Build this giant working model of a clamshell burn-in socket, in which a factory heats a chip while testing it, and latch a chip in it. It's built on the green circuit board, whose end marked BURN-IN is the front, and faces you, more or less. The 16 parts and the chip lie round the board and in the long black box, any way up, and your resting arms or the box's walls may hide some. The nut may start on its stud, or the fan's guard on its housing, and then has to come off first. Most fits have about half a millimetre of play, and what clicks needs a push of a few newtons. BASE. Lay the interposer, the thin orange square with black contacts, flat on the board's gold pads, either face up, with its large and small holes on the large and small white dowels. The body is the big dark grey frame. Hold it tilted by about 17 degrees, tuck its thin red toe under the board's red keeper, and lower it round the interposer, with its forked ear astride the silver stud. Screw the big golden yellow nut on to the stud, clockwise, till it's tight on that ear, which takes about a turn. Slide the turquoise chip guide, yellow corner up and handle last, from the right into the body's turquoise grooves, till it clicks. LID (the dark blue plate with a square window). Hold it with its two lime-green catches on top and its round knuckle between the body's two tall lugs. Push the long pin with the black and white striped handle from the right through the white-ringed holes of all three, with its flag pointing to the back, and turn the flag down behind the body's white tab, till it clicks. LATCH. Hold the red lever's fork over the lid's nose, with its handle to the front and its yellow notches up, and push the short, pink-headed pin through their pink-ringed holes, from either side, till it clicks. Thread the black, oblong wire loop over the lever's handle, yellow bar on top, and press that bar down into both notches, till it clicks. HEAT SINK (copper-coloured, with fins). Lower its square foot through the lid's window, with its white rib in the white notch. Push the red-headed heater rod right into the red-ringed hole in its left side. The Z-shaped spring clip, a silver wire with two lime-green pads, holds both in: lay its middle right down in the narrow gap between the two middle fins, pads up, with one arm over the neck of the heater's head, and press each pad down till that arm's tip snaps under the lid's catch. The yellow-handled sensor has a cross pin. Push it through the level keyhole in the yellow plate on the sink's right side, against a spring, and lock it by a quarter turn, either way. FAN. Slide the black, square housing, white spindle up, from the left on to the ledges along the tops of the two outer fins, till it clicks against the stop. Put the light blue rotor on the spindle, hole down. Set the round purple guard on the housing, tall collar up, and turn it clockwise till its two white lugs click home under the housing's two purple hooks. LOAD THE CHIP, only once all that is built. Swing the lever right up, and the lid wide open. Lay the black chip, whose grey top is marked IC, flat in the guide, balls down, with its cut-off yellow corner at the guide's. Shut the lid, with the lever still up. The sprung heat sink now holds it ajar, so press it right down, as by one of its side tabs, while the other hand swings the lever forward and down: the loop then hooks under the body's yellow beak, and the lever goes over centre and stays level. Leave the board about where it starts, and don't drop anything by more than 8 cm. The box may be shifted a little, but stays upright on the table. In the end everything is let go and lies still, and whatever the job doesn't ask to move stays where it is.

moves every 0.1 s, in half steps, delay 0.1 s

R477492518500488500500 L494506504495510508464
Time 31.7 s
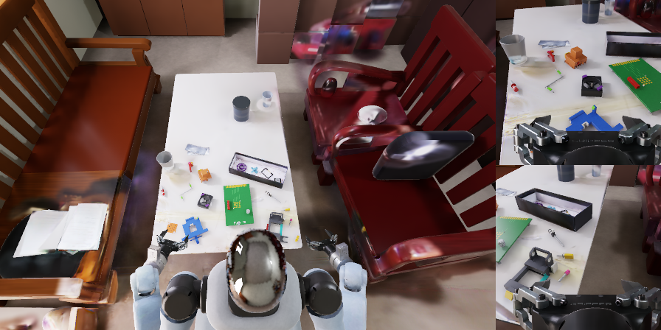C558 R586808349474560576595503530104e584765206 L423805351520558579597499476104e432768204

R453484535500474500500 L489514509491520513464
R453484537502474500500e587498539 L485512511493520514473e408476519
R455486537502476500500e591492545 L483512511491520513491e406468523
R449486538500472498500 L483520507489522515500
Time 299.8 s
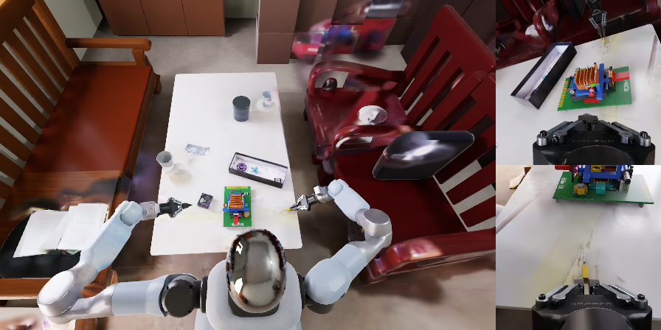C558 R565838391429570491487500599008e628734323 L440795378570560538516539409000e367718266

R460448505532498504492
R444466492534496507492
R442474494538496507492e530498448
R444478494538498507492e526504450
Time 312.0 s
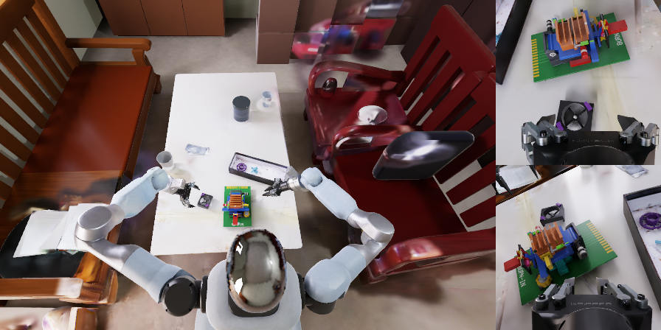C558 R527816405432573508538526589032e626740324 L442818395544590506482516403092e380705316

R524492530490516495500 L496536532491508517500
R522494526492514495500e497466518 L494530526493506516500
R522494524488516495500e496438528 L494534524491506517500
R528496526491514491500 L502532526491508515500
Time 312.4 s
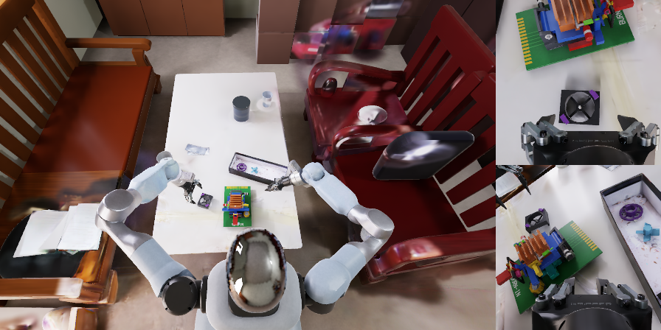C558 R531813411435575509550533580032e625736327 L442826402532595497474505404092e391705331

R524500522493510491500 L496526520493506512500
R519500517492510495500 L493516512498502506500
R521500518492510495500 L496506504
R521500516494510494500e491456517 L496502500
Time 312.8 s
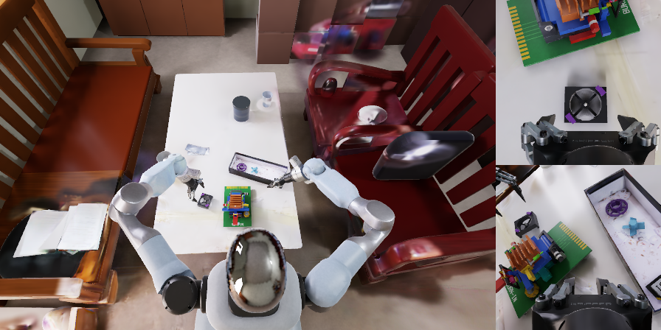C558 R535813415438578509557537573032e623726331 L442830405525596492470500405092e398707338

R517500513496508496500
R515500511496506496500
R513502511494506496500e489470513
R513498513496506496500
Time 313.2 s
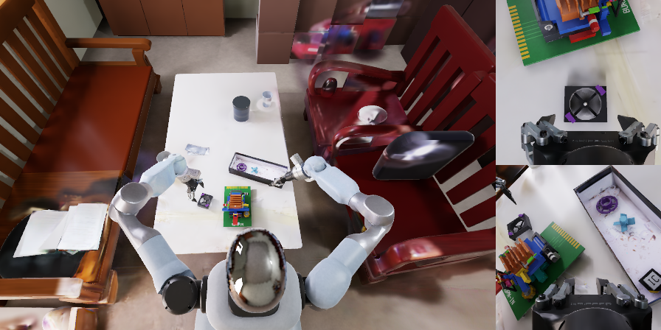C558 R537812416440580509561538569032e622721333 L442830405525596492470500405092e398707338

R515498513498506498500
R512502507
R508504503e496484506
R504502500e496484506
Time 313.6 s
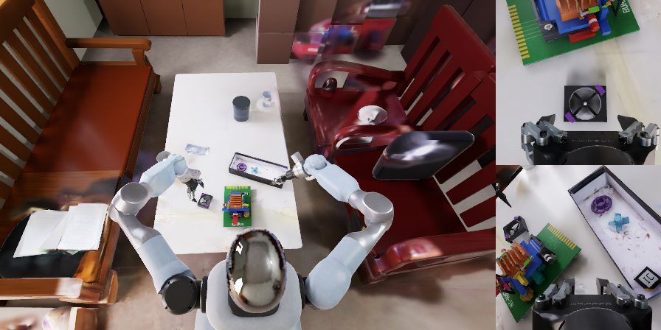C558 R538812418441580510563539567032e621718335 L442830405525596492470500405092e398707338

R506502502
R504502502
hold
hold
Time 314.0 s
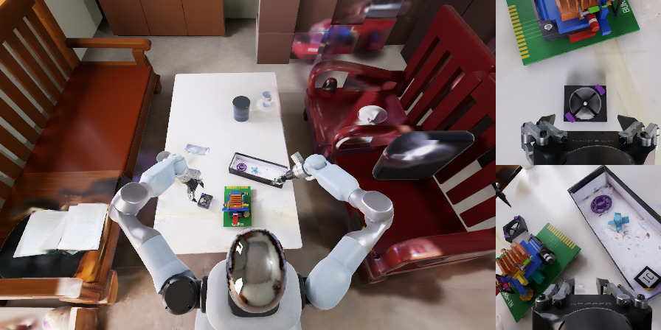C558 R538812418441580510564538567032e620716335 L442830405525596492470500405092e398707338

hold
hold
hold
hold
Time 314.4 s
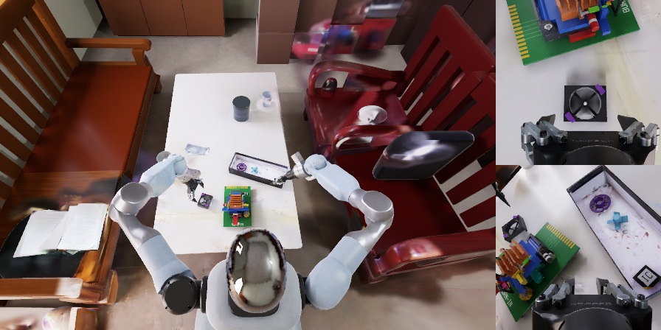C558 R539812418442581510564538567032e620716335 L441830405525596492470500405092e399708338

hold
L508524497
L516544495
L521546490
L517536493
L512528497
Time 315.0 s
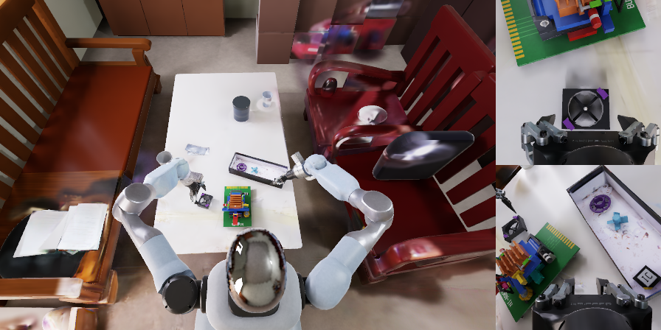C558 R539812418441580510564538567032e620716335 L444838404525596492470500404092e400711340

L510524497
L508518499
L506512498
L506510498
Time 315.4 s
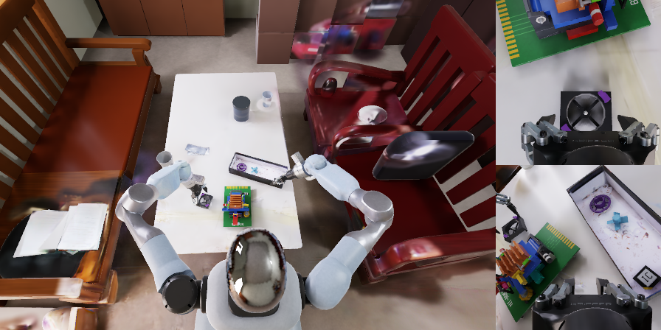C558 R539812418441580510564538567032e620716335 L445841403525596492470500404092e401713341

L506512500
L506512500
L506512498
L506510498
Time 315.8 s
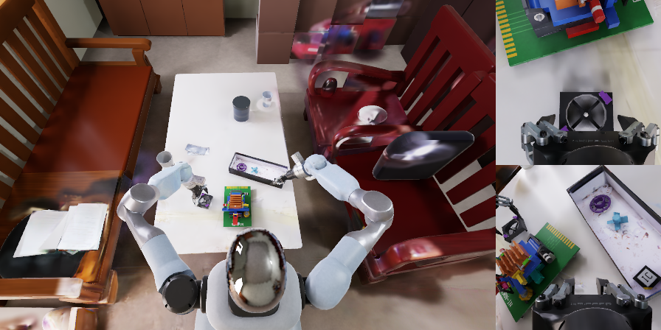C558 R539812418441580510564538567032e620716335 L446844403525597492471500404092e402715341

L506506500500500500460
L504502500500500500460
L504500500500500500460
L504500500500500500460
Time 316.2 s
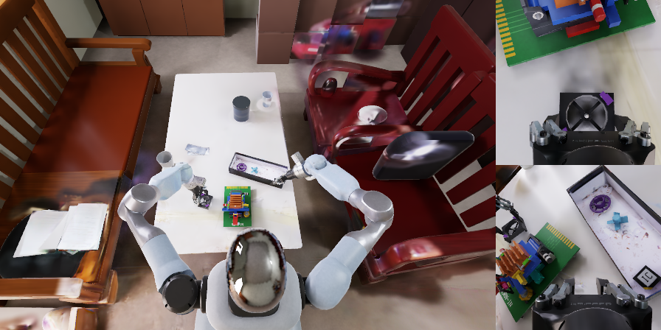C558 R539812418441580510564538567032e620716335 L446845403525597492471500404078e402715342

L504500500500500500460
L504500500500500500460
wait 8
L504468500
L502434500
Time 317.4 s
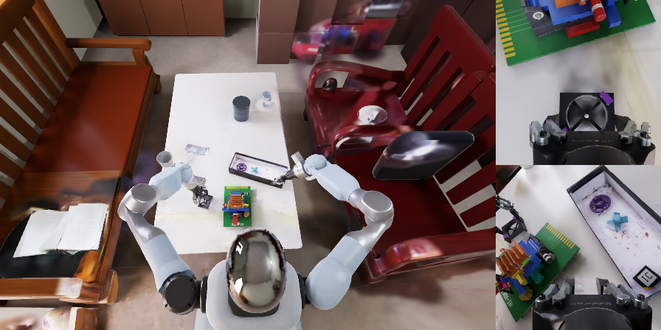C558 R539812418441580510564538567032e620716335 L446844402525597492471499404078e402714341

L526416496502492498490
L553418490502484498490
L582426476500480498490
L592430475502476498490
